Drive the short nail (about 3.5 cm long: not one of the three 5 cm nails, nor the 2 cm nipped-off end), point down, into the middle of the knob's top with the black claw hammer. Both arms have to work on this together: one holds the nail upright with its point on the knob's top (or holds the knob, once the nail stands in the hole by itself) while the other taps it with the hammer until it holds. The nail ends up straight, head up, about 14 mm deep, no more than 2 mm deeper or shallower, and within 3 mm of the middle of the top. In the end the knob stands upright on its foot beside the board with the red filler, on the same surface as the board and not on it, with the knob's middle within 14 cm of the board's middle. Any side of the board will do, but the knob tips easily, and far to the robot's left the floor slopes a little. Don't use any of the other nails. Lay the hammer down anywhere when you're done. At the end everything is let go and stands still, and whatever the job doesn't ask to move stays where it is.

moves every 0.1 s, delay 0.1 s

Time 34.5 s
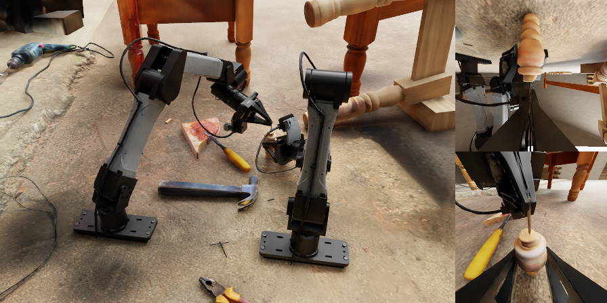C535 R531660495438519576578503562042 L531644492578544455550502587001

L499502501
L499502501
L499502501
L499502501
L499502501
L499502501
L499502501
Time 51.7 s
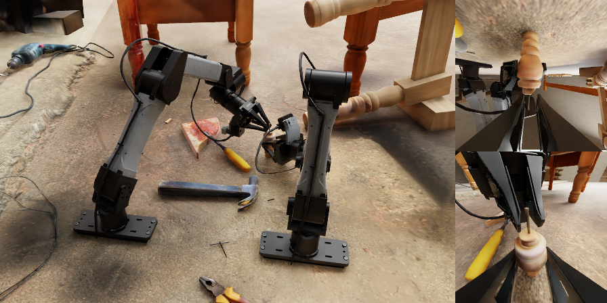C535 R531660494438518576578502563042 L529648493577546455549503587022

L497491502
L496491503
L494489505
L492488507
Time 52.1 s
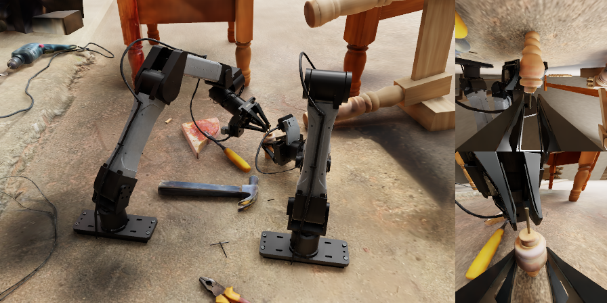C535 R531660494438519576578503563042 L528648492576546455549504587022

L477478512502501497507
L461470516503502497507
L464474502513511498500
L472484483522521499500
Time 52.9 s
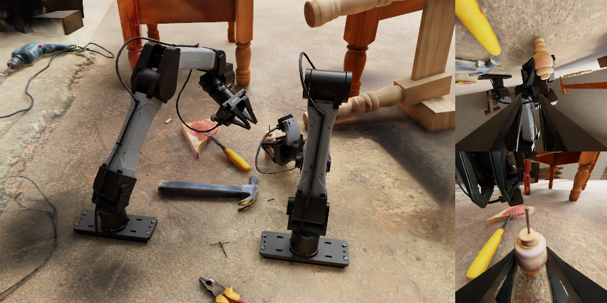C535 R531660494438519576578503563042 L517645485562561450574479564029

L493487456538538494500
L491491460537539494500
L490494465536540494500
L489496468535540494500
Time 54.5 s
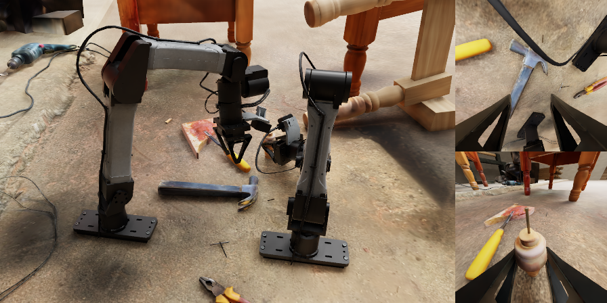C535 R531660494438519576578503563042 L498646450504599486523486404065

L487505501517535500500
L488513501512522498500
L493513504508511496500
L502509506506506495500
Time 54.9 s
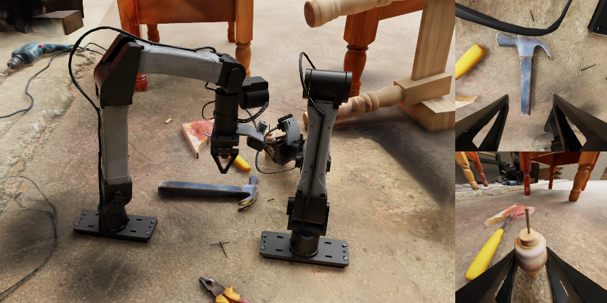C535 R531660494438519576578503563042 L492651448497600495495495400069

L509500507506503493500
L509496506505502494500
L506495505504501495500
L504494503503501496500
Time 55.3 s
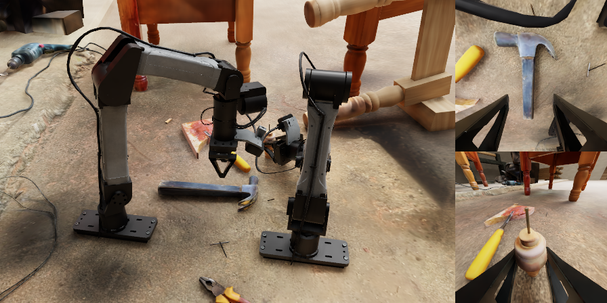C535 R531660494438519576578503563042 L493653450499600497494497400069

L504494503503501496500
L503494503503501496500
L503494502503501496500
L502495501502501497500
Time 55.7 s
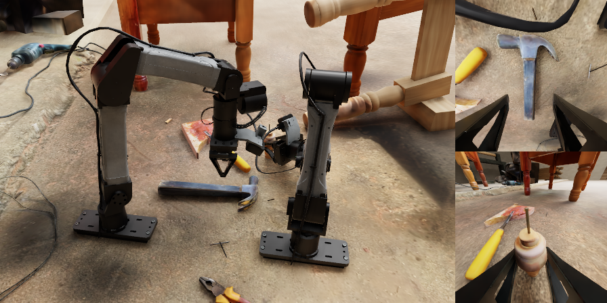C535 R531660494438519576578503563042 L494652450501600499493499400069

L501498501
hold
hold
hold
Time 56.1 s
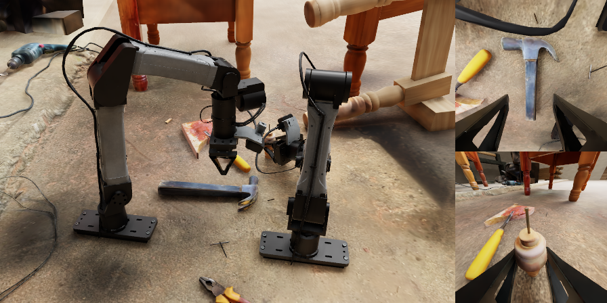C535 R531660494438519576578503563042 L494651451503600500493501400069

hold
L500512499500500501495
L500524500500500502495
L501541500501501502488
L503552502501500502491
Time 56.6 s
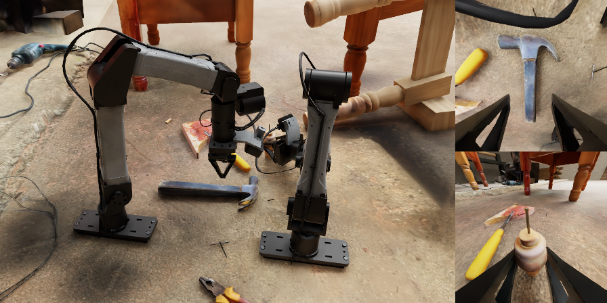C535 R531660494438519576578503563042 L493656450501600500492501400061

L505554503501500501495
L508550504
L510534505502500497500
L511523505502500497500
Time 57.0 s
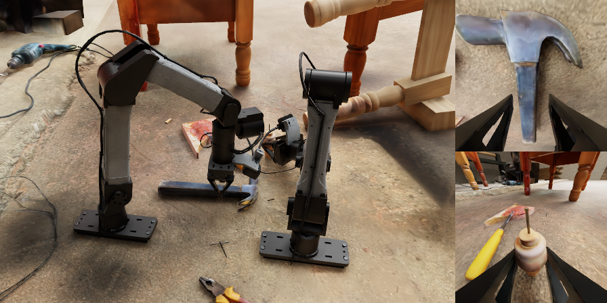C535 R531660494438519576578503563042 L491672450498600500492500400056

L509514504
L506511502
L502509500
L500508500
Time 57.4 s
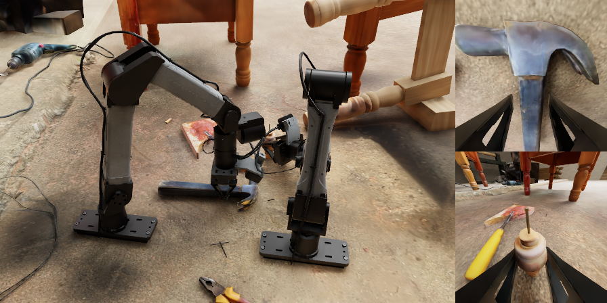C535 R531660494438519576578503563042 L494674451502600502491502400056

L499507500499499502460
L498507499499499502460
L498506500499499502463
L498505500500499502467
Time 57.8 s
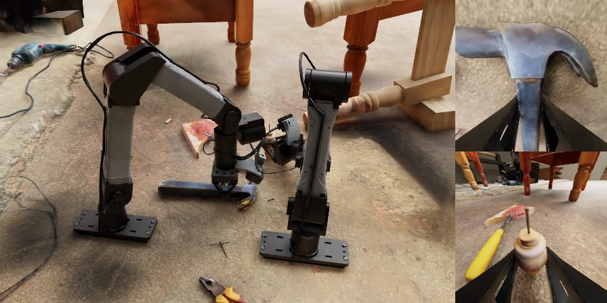C535 R531660494438519576578503563042 L494674450502600501491501400034

L498505500499499502467
L498505500499500502467
L498505500
L498505500
L498505500
L498505500
L498505500
L498505500
L498505500
L498505500
L498505500
L498505500
L498505500
L498505500
L498505500
L498494500
L498484500
L499464501
L500446500
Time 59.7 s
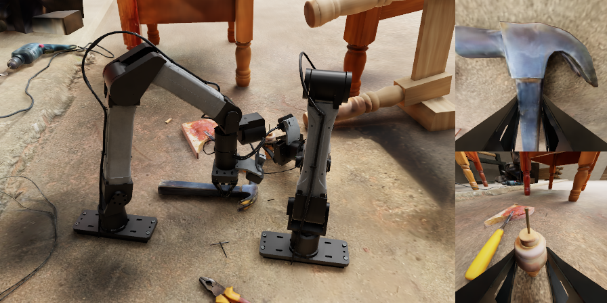C535 R531660494438519576578503563042 L493673450499600501491501400034

L507435501500494495490
L516430502500490487490
L521434500498479478490
L523439498495470471490
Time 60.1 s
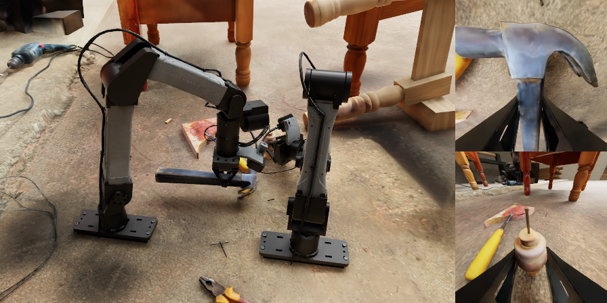C535 R531660494438519576578503563042 L495661450500600500497500400034

L528445496491464465490
L531449498488462463490
L537452498485462461490
L544450499483463458490
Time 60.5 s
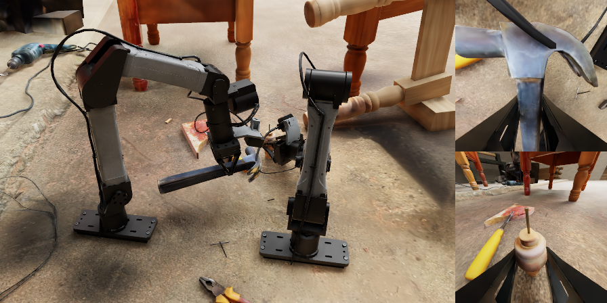C535 R531660494438519576578503563042 L497653448523597496531489406034

L549445502480465455490
L552438506479467452490
L553431511477470450490
L554425515476473449490
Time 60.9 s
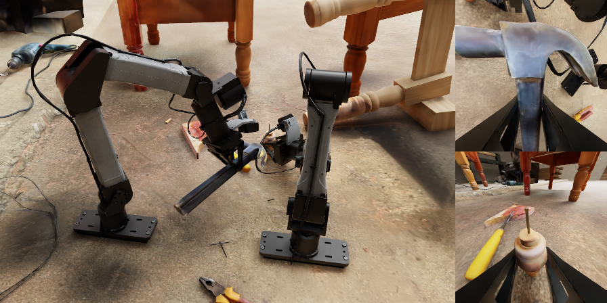C535 R531660494438519576578503563042 L504650447549587492558461428034

L553419520474478447490
L552412523474482446490
L548404531473487444490
L545396536474492443490
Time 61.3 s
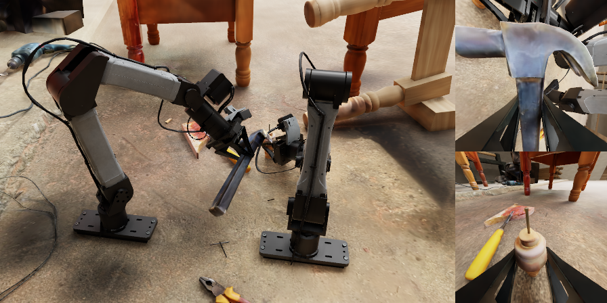C535 R531660494438519576578503563042 L513644453574566489560427467034

L541389544475500443490
L535388548477508445490
L527397544484515451490
L521401538492519456490
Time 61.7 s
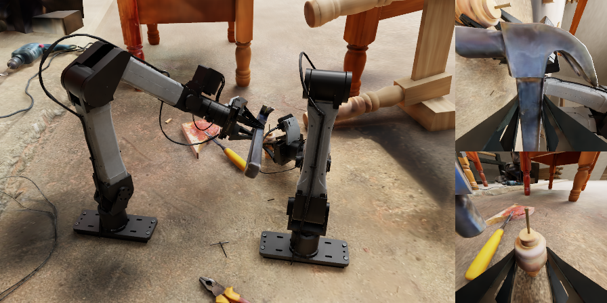C535 R531660494438519576578503563042 L522635469593533484535407510034

L514414520505519462490
L506431504515517468490
R498500498 L500446492520515473490
R496500497 L499456491523512476490
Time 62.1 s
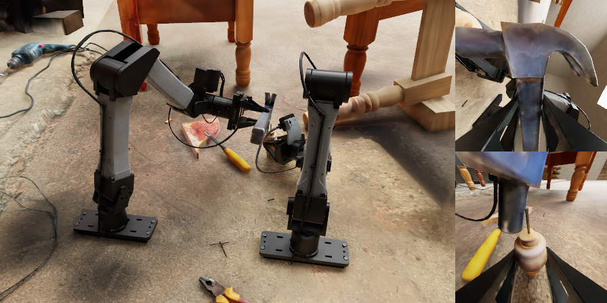C535 R532660495440519578579503561042 L526630478596514477519405524034

R494500497500497501490 L499462490523510479490
R493500496500496501490 L499467490523509481490
R493499496500496501490 L499469491521508483490
R493499496500496501490 L500471492520507484490
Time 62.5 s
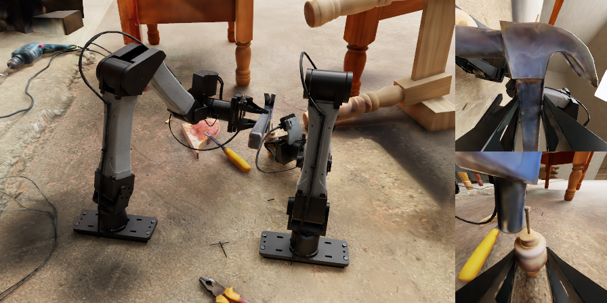C535 R533660495441520578580503560042 L526632477596509474514403519034

R493498496500496501490 L500470494519506485490
R493498497501496501490 L500470495518506486490
R493498497501496501490 L501469496517505487490
R494498497501496500490 L501469496516504487490
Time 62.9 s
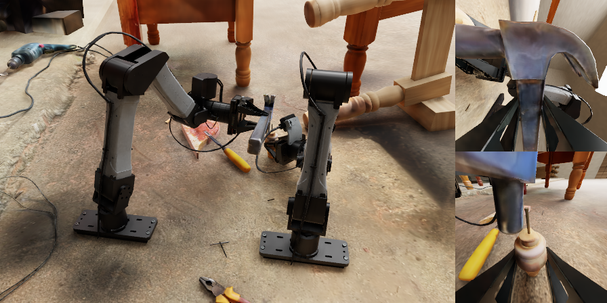C535 R533661495441520578580503560042 L525632476596508472513402517033

R494498497501496500490 L501469497516504488490
R495498497501497500490 L501469498516503488490
R497498498 L501469499516503488490
R497498498 L501469499516503488490
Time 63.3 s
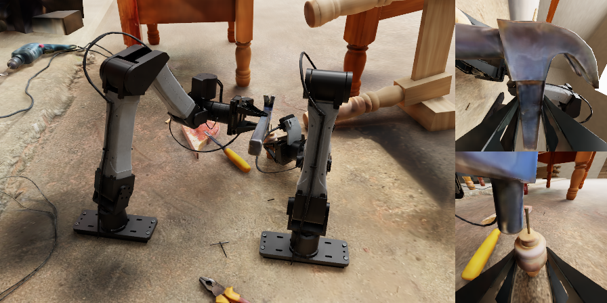C535 R532661495439520577579504561042 L525632475595507471512402517033

R498498499 L502469499516502488490
R498498499 L502470500516502488490
L502471501515501489490
L503473503514500489490
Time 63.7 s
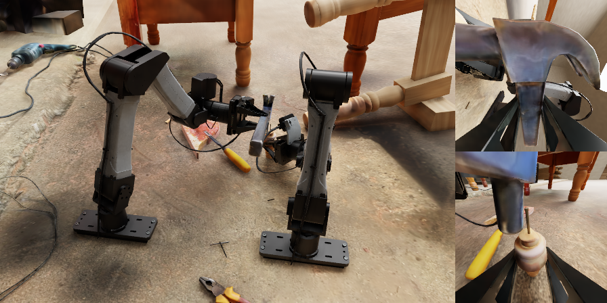C535 R531659494438519576578503563042 L525631474595506469511402514033

R501503500 L503475504513499491490
R508506502498504499490 L502479503510499492490
R508508502497504500490 L502481503509499494490
R508509502496505500490 L501484502507499495490
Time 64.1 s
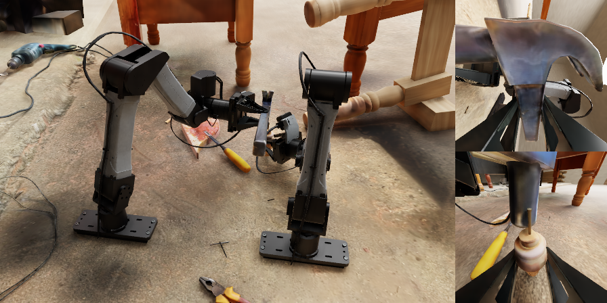C535 R528658494433516572573500568042 L526626475595502469504400504033

R511509504495507500490 L499494499
R512509505495508500490 L497506498496500503490
R511508505496507500490 L498513499493500505490
R509505504497506500490 L498515499492500505490
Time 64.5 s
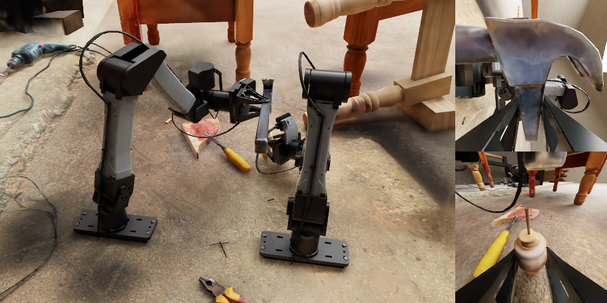C535 R529659494434518573575502566042 L526621475595500470498400496033

R507504503498504500490 L498514499492500505490
R505503502498503500490 L498514499493500505490
R502502501 L499512499494500504490
L499509500496500503490
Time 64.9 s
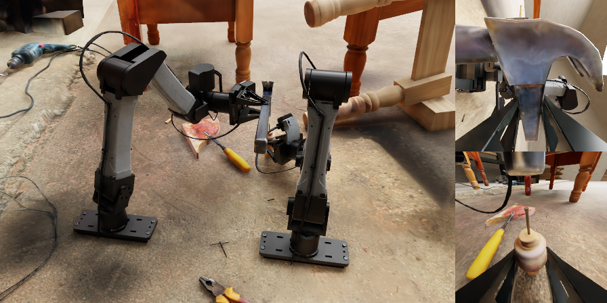C535 R531660494438520576577502563042 L526623475595501470501400500033

L500505500
L500504501
L500503501
L500502501
